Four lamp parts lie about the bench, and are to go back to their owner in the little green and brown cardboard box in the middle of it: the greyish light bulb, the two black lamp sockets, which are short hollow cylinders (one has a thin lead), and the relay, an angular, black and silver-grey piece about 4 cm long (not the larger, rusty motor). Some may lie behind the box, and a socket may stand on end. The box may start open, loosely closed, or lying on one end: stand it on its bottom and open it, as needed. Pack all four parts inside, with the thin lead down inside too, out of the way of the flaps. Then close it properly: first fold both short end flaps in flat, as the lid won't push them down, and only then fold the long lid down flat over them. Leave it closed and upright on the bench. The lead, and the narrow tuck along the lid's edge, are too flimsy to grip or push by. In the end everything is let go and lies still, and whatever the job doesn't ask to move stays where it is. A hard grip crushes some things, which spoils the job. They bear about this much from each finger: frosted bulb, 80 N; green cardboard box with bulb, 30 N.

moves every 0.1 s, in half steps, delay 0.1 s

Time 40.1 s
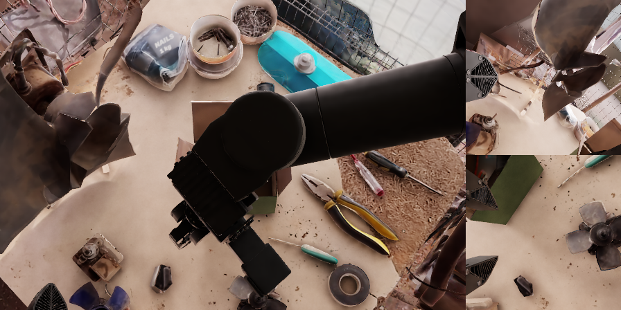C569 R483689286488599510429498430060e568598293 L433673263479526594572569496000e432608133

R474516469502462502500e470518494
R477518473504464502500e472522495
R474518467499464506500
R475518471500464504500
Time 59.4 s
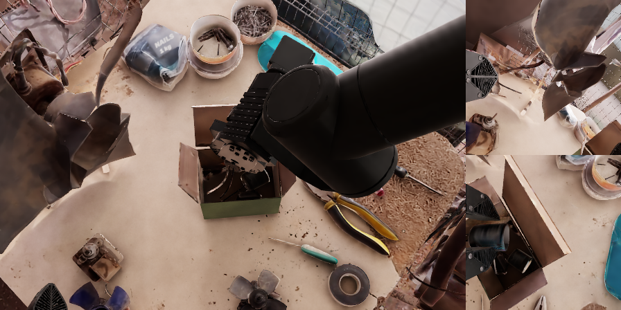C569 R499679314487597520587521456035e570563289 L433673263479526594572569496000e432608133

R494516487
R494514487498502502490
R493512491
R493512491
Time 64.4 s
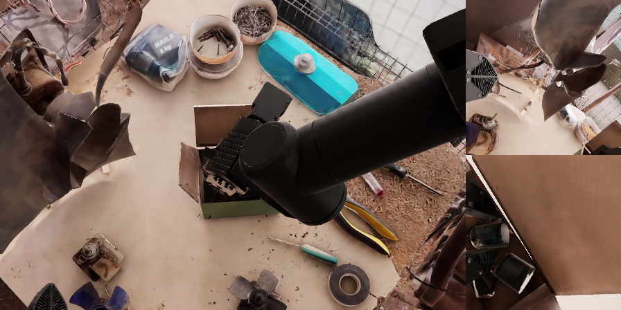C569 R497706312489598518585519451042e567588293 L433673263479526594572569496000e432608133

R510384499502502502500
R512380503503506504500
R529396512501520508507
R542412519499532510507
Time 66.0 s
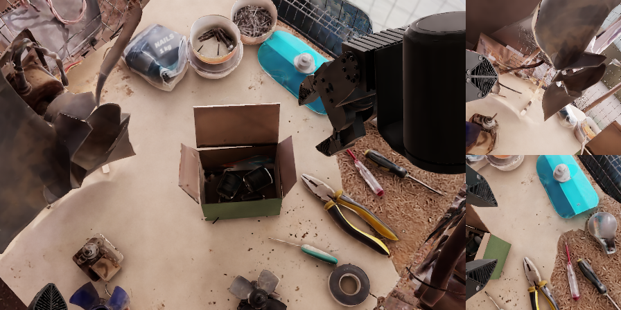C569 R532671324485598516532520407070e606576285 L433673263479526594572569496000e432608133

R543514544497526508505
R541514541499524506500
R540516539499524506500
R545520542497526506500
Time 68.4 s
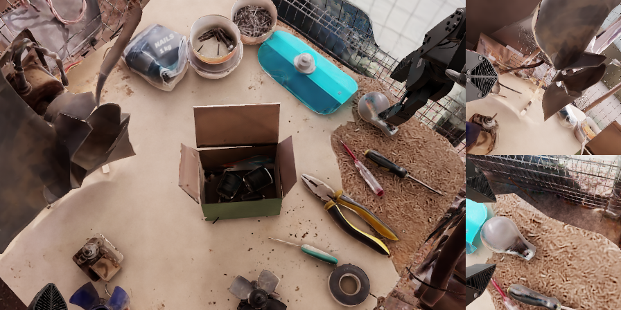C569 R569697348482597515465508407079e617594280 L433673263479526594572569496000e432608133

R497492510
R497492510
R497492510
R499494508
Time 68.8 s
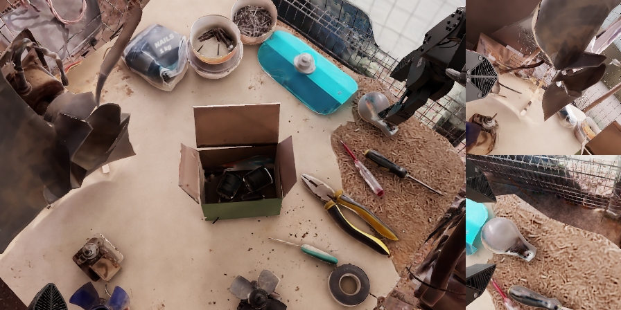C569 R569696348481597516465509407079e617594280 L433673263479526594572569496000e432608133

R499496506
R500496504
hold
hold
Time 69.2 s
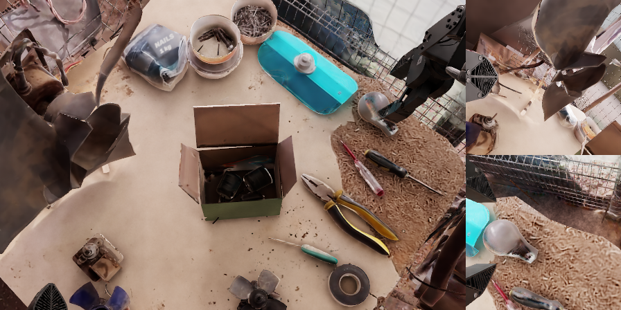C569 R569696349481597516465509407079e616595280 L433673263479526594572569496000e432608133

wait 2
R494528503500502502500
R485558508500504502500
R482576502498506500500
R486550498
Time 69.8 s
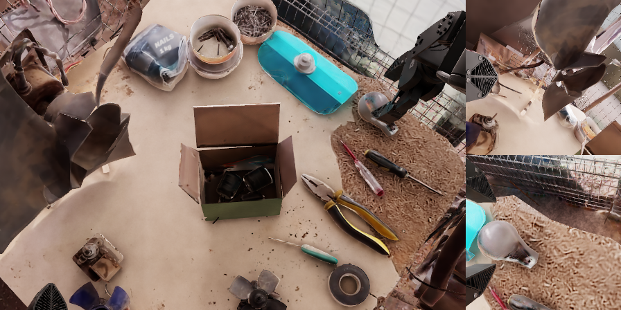C569 R566704351481597518462510408079e614598282 L433673263479526594572569496000e432608133

R492530497
R496524503
R498518502500500500466
R500508498500500500466
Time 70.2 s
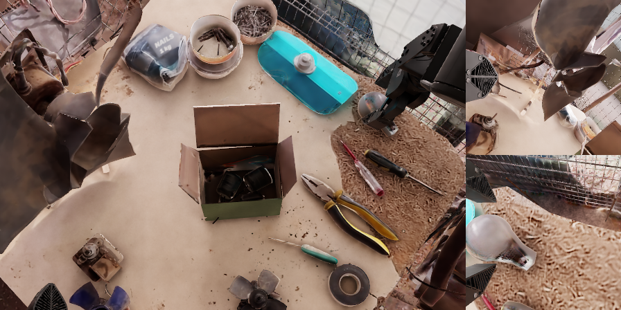C569 R565709351481597518462509408072e611601283 L433673263479526594572569496000e432608133

R500504498500500500474
R500504498500500500485
R500504498500500502485
R500504496498500502485
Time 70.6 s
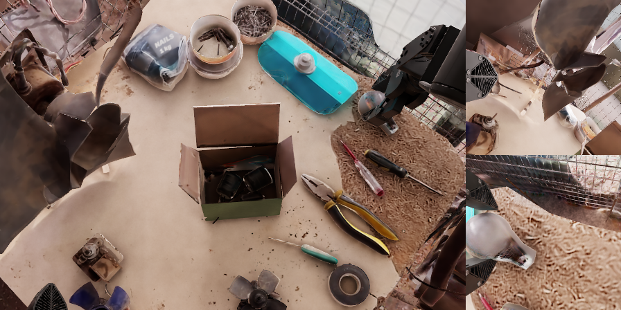C569 R565709352481597518462510408061e611601283 L433673263479526594572569496000e432608133

R494462487498492498490
R482422480500482498490
R458404483504470499490
R450414480504464497490
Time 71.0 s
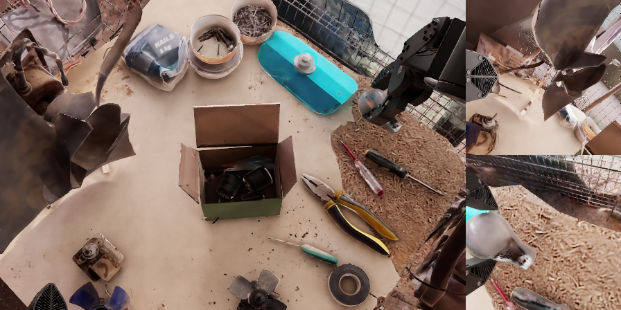C569 R561698348481597515473510404061e613595282 L433673263479526594572569496000e432608133

R441420475502460498490
R443422475502460498490
R441424475504462497490
R435426472504460497490
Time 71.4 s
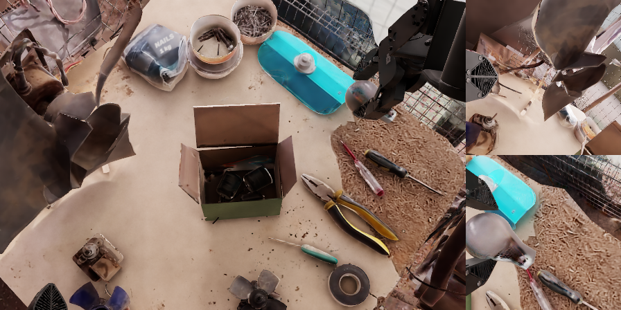C569 R550683342480597511501512401061e613586283 L433673263479526594572569496000e432608133

R431430469502460496490
R429434467502460496490
R426436467504460497490
R426438467504460497490
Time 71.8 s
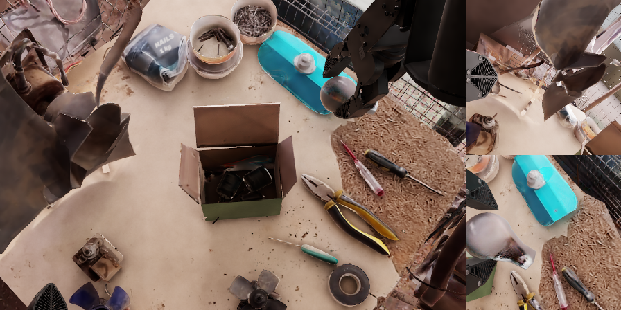C569 R538671336480598507526513404061e609579284 L433673263479526594572569496000e432608133

R431448467502464498490
R439458470502468498490
R450466478502474498490
R447472473502470496490
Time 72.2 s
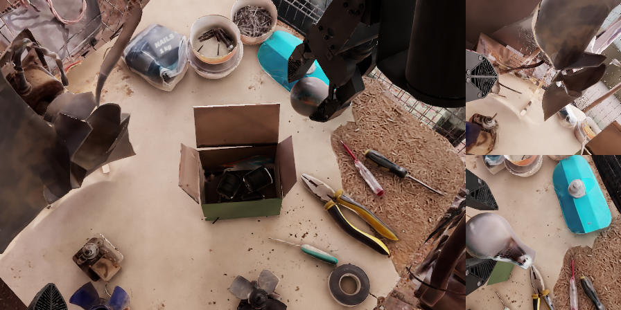C569 R523661329480598503551513415061e602573286 L433673263479526594572569496000e432608133

R442478467502464496490
R460486479502478498490
R468498480502478498490
R459508471502466496490
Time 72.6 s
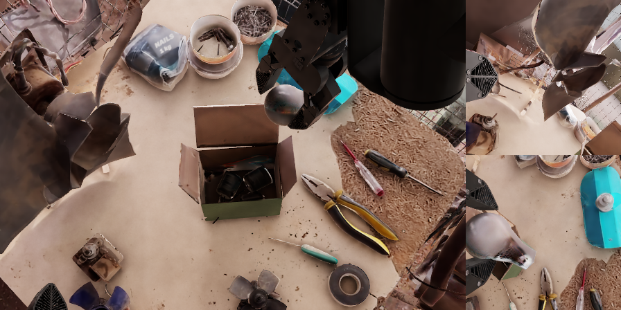C569 R515659324482598502565513425061e597571288 L433673263479526594572569496000e432608133

R459530461500460496490
R466548462500462496490
R485536476500480496490
R489540478500482496490
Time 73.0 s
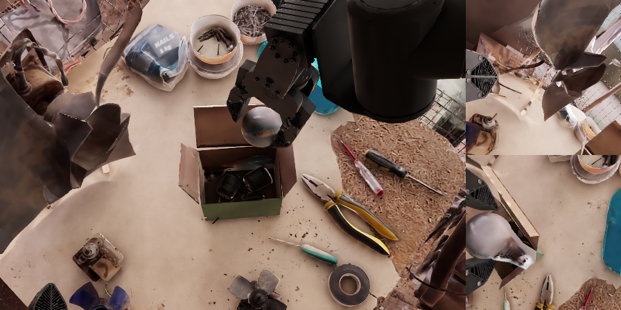C569 R508665317484599499583512445061e591573290 L433673263479526594572569496000e432608133

R487548478500476496490
R487554472499476496490
R494530487500488498490
R495524489500490500490
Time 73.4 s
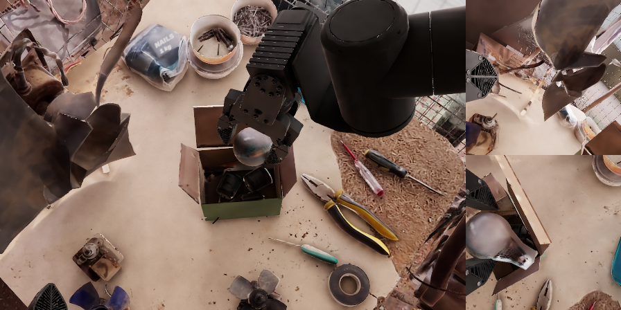C569 R505674313487599497590511458061e587576291 L433673263479526594572569496000e432608133

R493526489500486500490
R496528485500488498490
R497522492500492498490e480490502
R497516492500492498490e480484500
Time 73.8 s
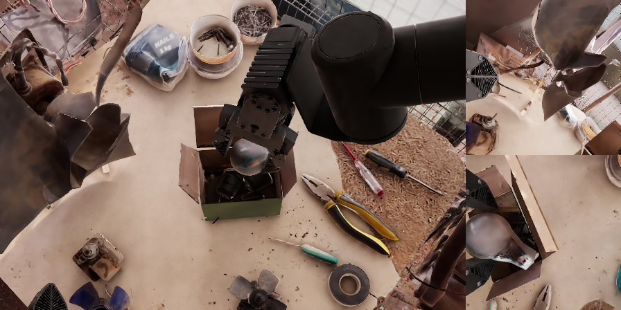C569 R504679311487599496593511465061e585577292 L433673263479526594572569496000e432608133

R500510498502492498490
R498510498500494500490
R499512496500494498490
R497514496500494498490e482490500
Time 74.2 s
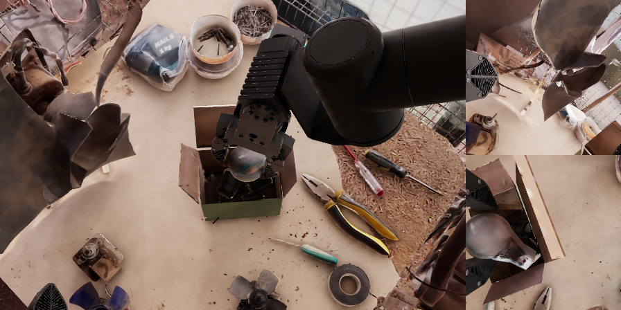C569 R503681310488599496595510469061e582576292 L433673263479526594572569496000e432608133

R497510496e482486500
R502502502
hold
hold
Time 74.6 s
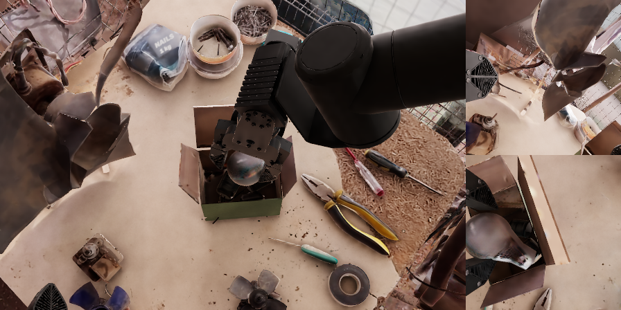C569 R503682309488599496595510471061e580575292 L433673263479526594572569496000e432608133

hold
R498528498
R497554494
R501554490
R501544492
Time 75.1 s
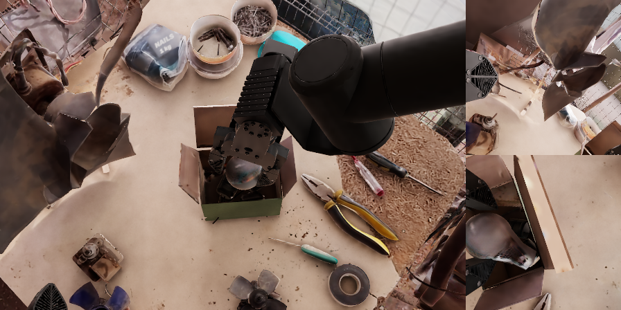C569 R502688309488599496595510471061e578578293 L433673263479526594572569496000e432608133

R498538498
R500534496e480506502
R500526496e482500500
R502520500
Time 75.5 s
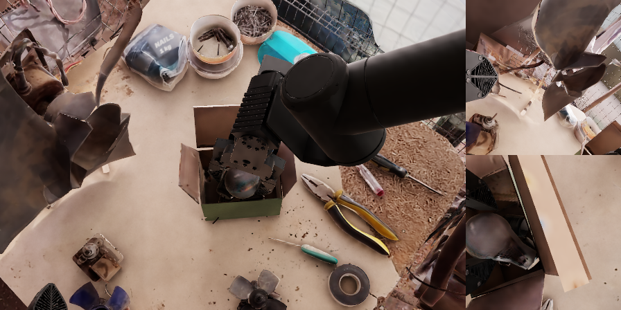C569 R502696307488599496595510471061e575581293 L433673263479526594572569496000e432608133

R502512502
R500510500
R498512500
R498516498
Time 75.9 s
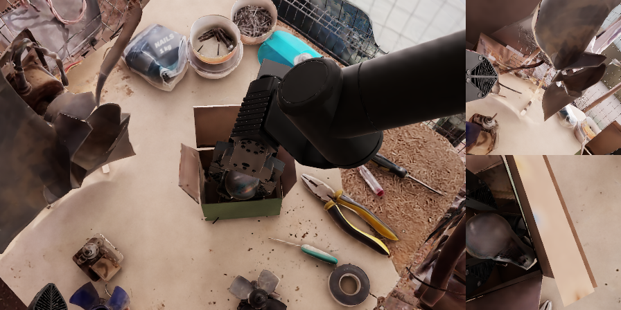C569 R502698308488599496595510471061e574582293 L433673263479526594572569496000e432608133

R500516498
R500514498
R500508500500498500514
R502504500500498500508
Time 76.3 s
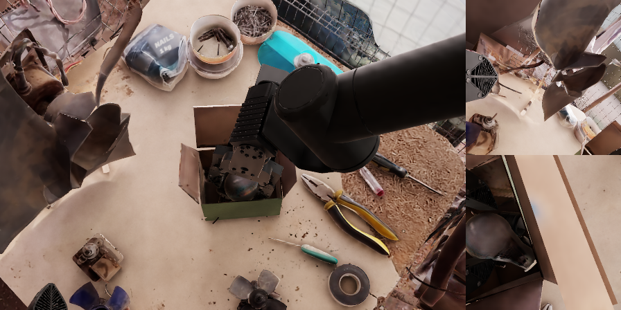C569 R502701307488599496595510472062e573584293 L433673263479526594572569496000e432608133

R502502502500500500505
hold
hold
hold
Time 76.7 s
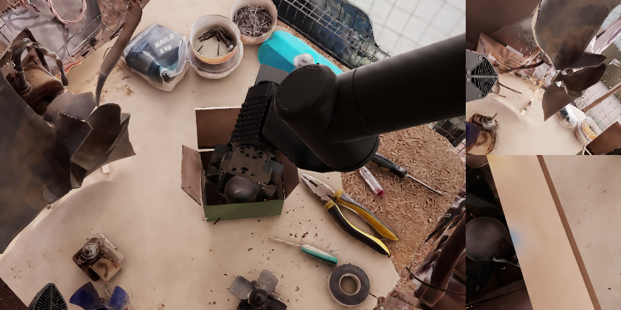C569 R501701307488599496595510472068e573584293 L433673263479526594572569496000e432608133

hold
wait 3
R506456503
R509412507
R514390514503506504486
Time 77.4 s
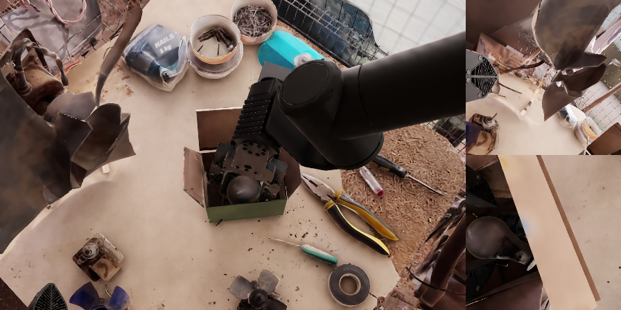C569 R504694308489599495595509471068e577579293 L433673263479526594572569496000e432608133

R523392509503510504486
R541400507501518506468
R549404512503524508475
R559430515503528508467
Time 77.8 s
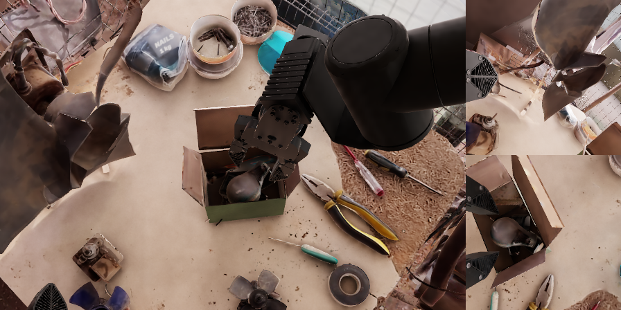C569 R512674310485599498590513458039e590568288 L433673263479526594572569496000e432608133

R557452515503530510477
R537476507501520506486
R534490506501520506486
R543498509501530508490
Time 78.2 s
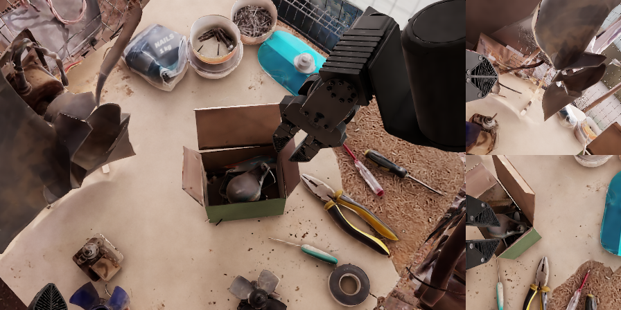C569 R521668312480598502582517445016e602565284 L433673263479526594572569496000e432608133

R547518508501536510486
R538534503501534510492
R531556494499530508500
R525566493499530508500
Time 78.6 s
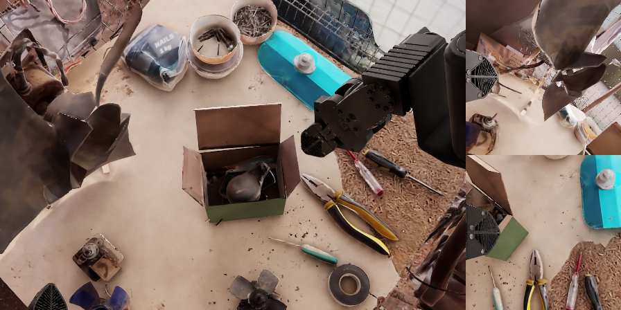C569 R529673315475596509564524427000e611568280 L433673263479526594572569496000e432608133

R516548488499520506500
R479516487498508502500
R447494491
R428490499
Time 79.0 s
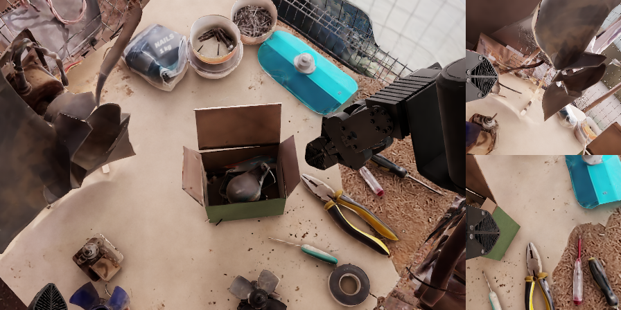C569 R529680313473596511553524419000e610573282 L433673263479526594572569496000e432608133

R430498499
R432514496
R436526494
R451536492
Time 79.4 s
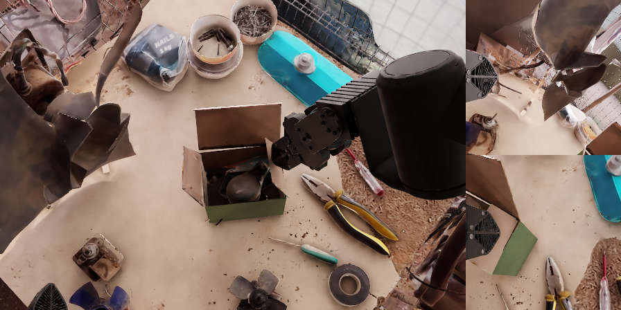C569 R515683313473596512553525419000e598575288 L433673263479526594572569496000e432608133

R463540493
R480528496
R492512497
R468470498500508502500
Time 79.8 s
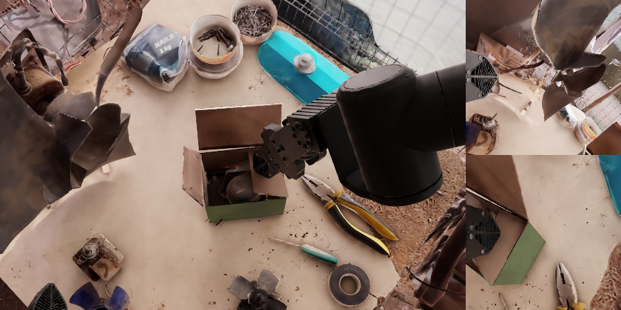C569 R510688312473596512553525419000e591578291 L433673263479526594572569496000e432608133

R440438493498516504500
R408424495499516506500
R402432496499518506500
R406452492497516506500
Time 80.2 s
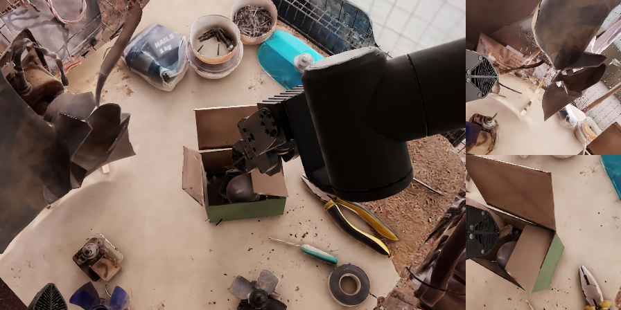C569 R497677311473596513541523412000e582577292 L433673263479526594572569496000e432608133

R416466494498514504500
R424474493498514504500
R422488492498514504500
R424504493496514503500
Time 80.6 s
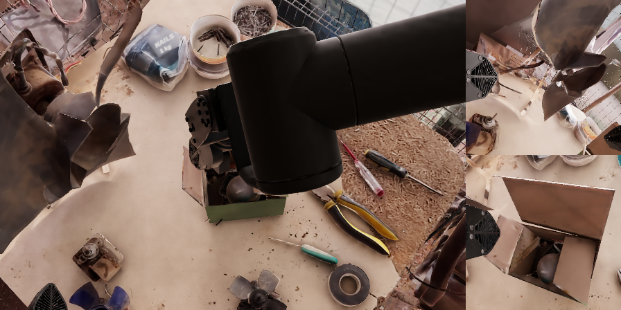C569 R482672310473595514530522407000e568579292 L433673263479526594572569496000e432608133

R427510489496514503500
R449534492498512504500
R467556492498510502500
R481568492496510501500
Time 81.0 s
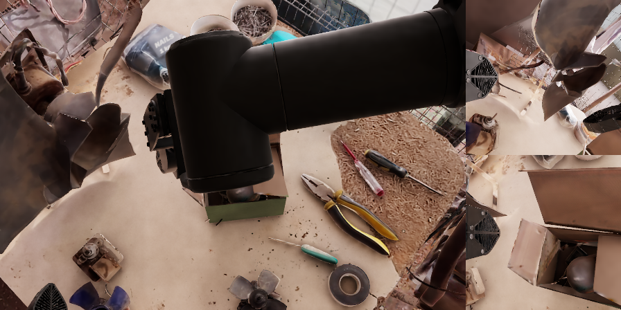C569 R471677309472595515522521405000e559584292 L433673263479526594572569496000e432608133

R517530496e516534504
R552496500
R562478508
R562482508
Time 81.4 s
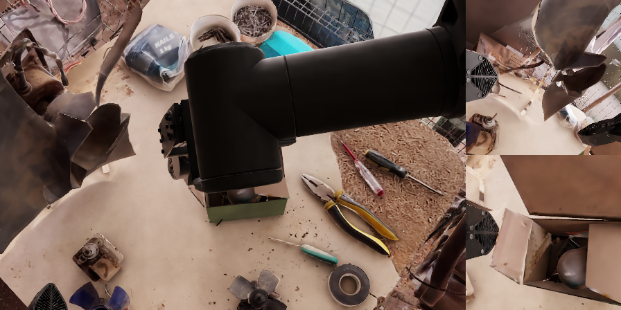C569 R479681309472595514518520404000e563590293 L433673263479526594572569496000e432608133

R538488505
R532504502
R534514498
R538516501
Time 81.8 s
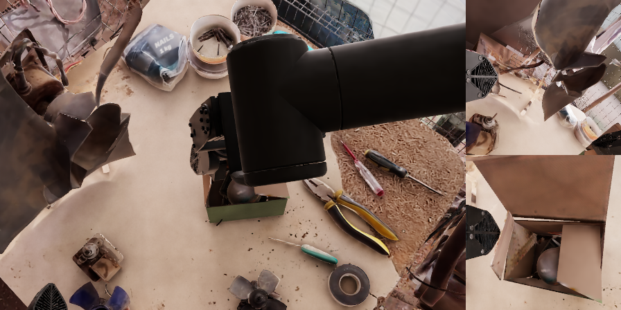C569 R487682311472595515518520404000e572589294 L433673263479526594572569496000e432608133

R522510499
R512512497
R510516497
R510516497
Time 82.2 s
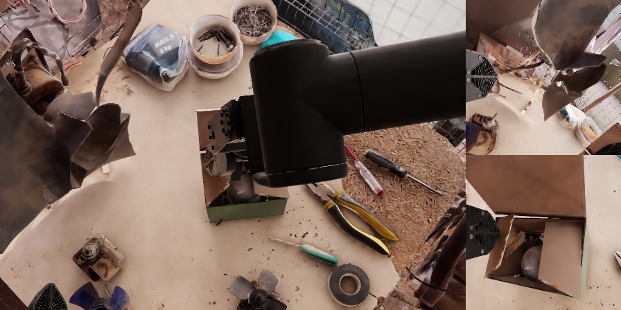C569 R491684311472595515518520404000e576590294 L433673263479526594572569496000e432608133

R508514497
R506512497
R506512497
R506508499
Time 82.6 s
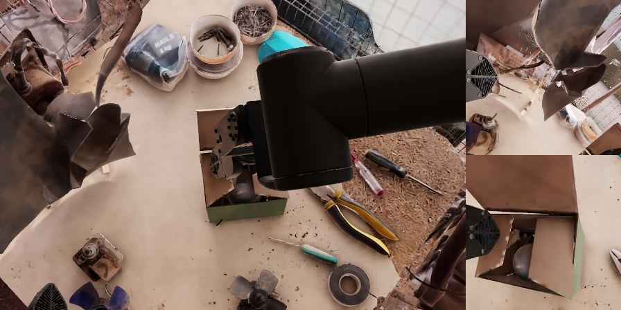C569 R492687311472595515518520404000e577591294 L433673263479526594572569496000e432608133

R502508498
R500508496
R499504496
R501504494
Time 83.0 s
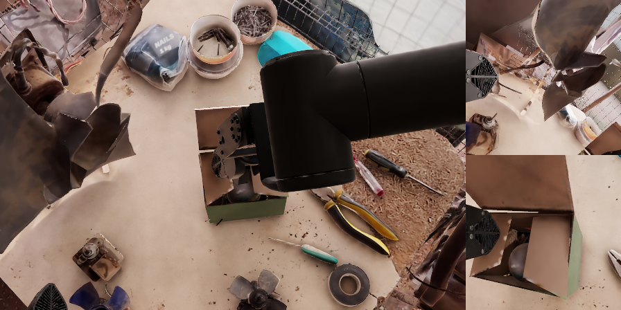C569 R493688311472595515518520404000e578591294 L433673263479526594572569496000e432608133

R501504494
R501504494
R501504494
R501504494
R501504494
R501504494
R501504494
R501504494
R501504494
R501504494
R501504494
R502458498496496498500
R506414503493494495500
R500384518496494498500
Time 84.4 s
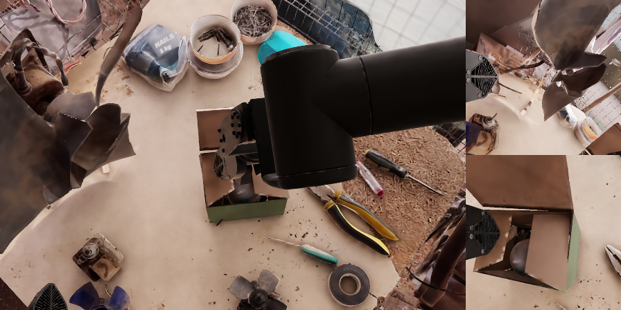C569 R494684310474596511520516403000e578588293 L433673263479526594572569496000e432608133

R500382520498494498500
R506400547497492496500
R509416576497492496500
R514454584497496494500
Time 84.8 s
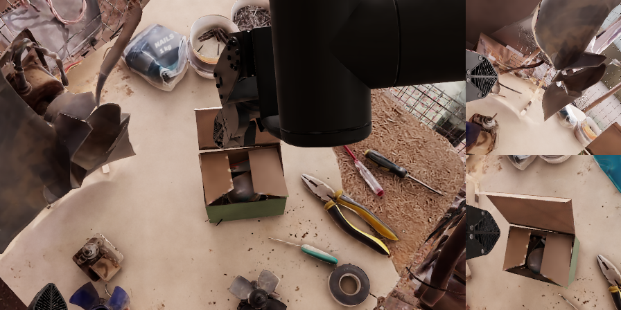C569 R495661318477597504527510404000e577574292 L433673263479526594572569496000e432608133

R511480578497496496500
R511492572497496496500
R511520556497496496500
R509550539497496496500
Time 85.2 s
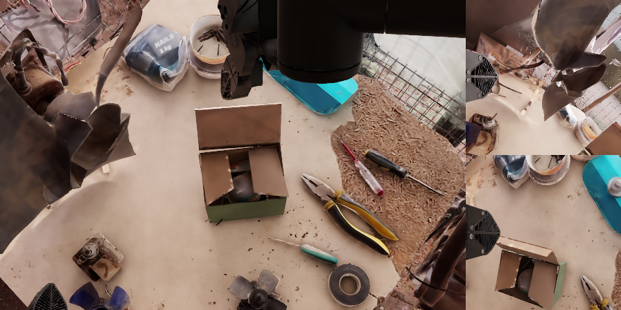C569 R498659333480598501531507405000e574572292 L433673263479526594572569496000e432608133

R511564524495496495500
R512546483
R511532447
R507516428
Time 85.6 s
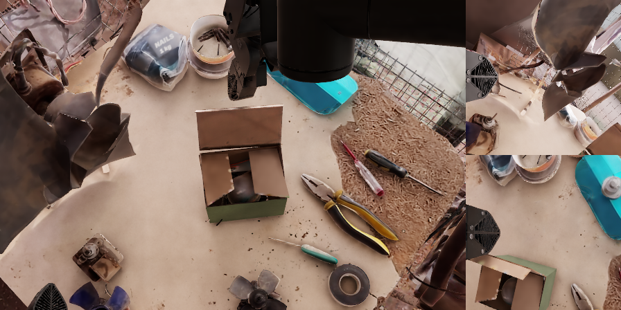C569 R501670331482598499532504405000e574576292 L433673263479526594572569496000e432608133

R503508424
R501500440
R501508442
R504516438
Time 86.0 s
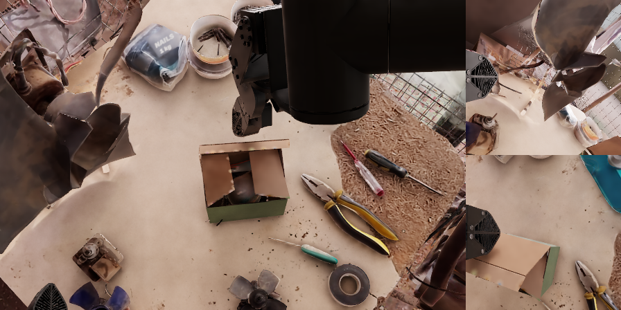C569 R502672319482598499532505405000e579576292 L433673263479526594572569496000e432608133

R503518442
R502528450
R502542450
R501536458
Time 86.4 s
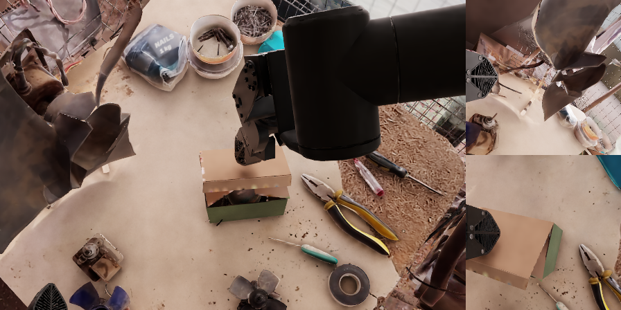C569 R503677310482598499532505405000e581578293 L433673263479526594572569496000e432608133

R499534472
R498540484
R500532486
R499516490
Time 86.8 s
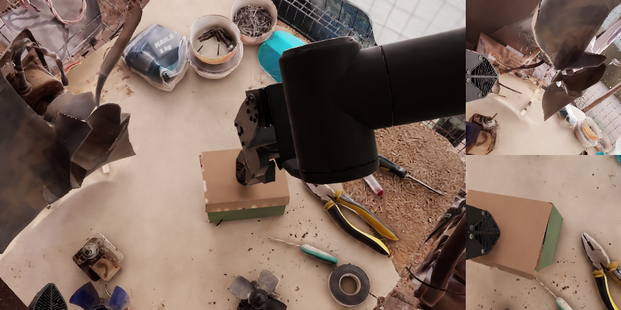C569 R504686305482598498532504405000e582582293 L433673263479526594572569496000e432608133

R515468494498498500535
R533430490498498500535
R543404497502500500540
R539402497504500502540
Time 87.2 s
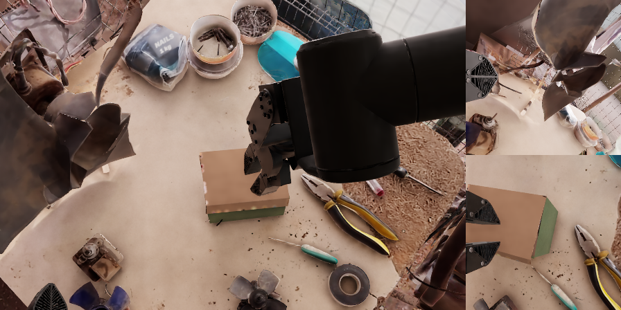C569 R509678303483598496533502405030e586579292 L433673263479526594572569496000e432608133

R520440500504498502535
R504478502502498500522
R498496498500498500510
hold
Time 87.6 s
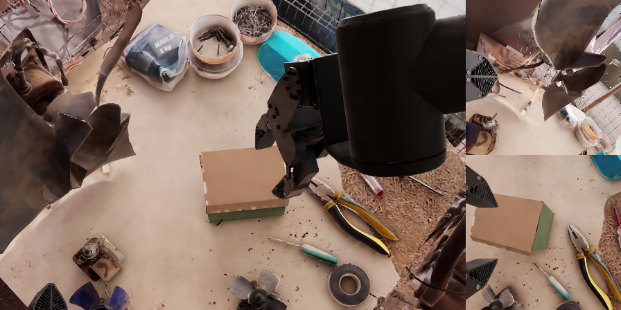C569 R513668303482598497533503406068e592573290 L433673263479526594572569496000e432608133

hold
hold
hold
hold
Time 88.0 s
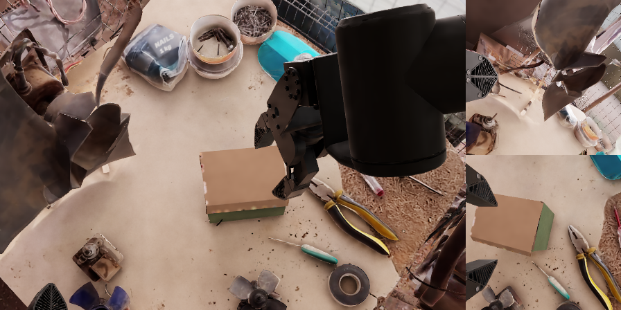C569 R512668303482598497533503406070e592572290 L433673263479526594572569496000e432608133

hold
hold
hold
hold
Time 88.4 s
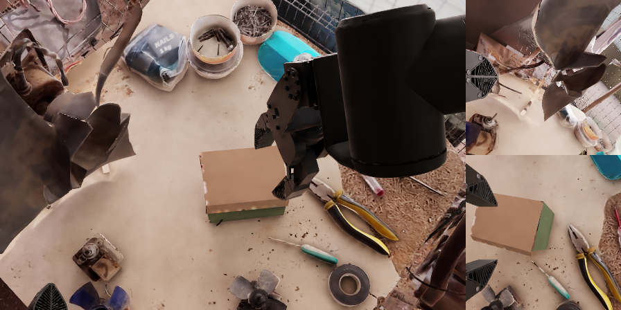C569 R512668303482598497533503406070e592572290 L433673263479526594572569496000e432608133

hold
hold
hold
hold
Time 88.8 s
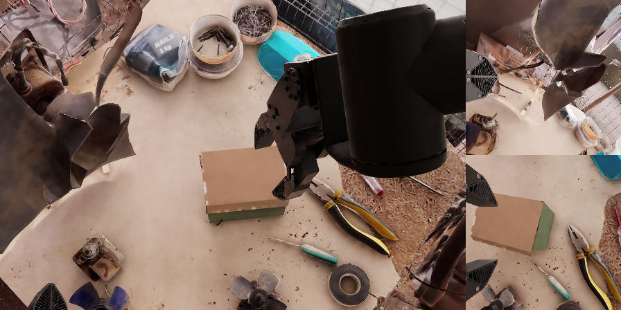C569 R512668303482598497533503406070e592572290 L433673263479526594572569496000e432608133

done
